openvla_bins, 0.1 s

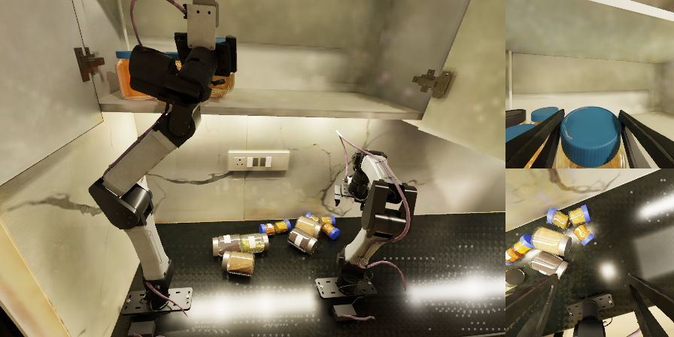R 385 149 903, 0 75 66, 97 15 -17, 89. L -87 -288 506, 13 -80 59, 99 12 -6, 72. Camera 758, 6 -88 -47

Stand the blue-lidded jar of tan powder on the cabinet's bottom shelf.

128 128 128 128 128 128 255 127 129 131 125 126 127 88
